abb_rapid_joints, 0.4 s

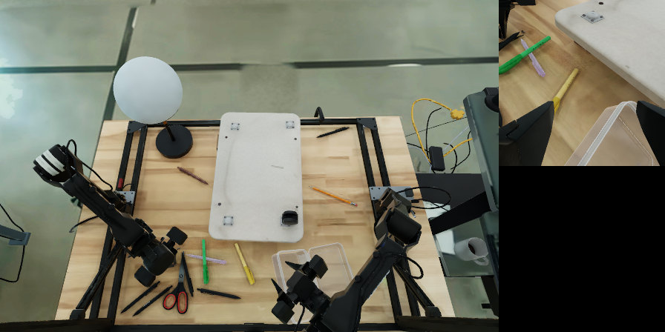R joints 50 129 107 -75 59 94, -221 -79 146, 60 62 -51, 73 -68 5, 57. L joints -43 82 30 -20 -2 172, -172 264 13, -19 -27 -95, -82 57 0, 5. Camera -315 0 1023, 44 1 -90, -1 -100 -1
T_ROB_R: MoveAbsJ [50.0,128.7,106.8,-74.9,59.0,94.3], vmax, fine, tool0;
T_ROB_R: g_MoveTo 57.3;
T_ROB_L: MoveAbsJ [-42.5,81.8,30.4,-19.7,-2.4,172.4], vmax, fine, tool0;
T_ROB_L: g_MoveTo 5.1;

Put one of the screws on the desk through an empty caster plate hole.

T_ROB_R: g_MoveTo 57.5;
T_ROB_L: MoveAbsJ [-43.0,80.9,33.8,-25.8,-3.2,168.9], vmax, fine, tool0;
T_ROB_L: g_MoveTo 0.0;
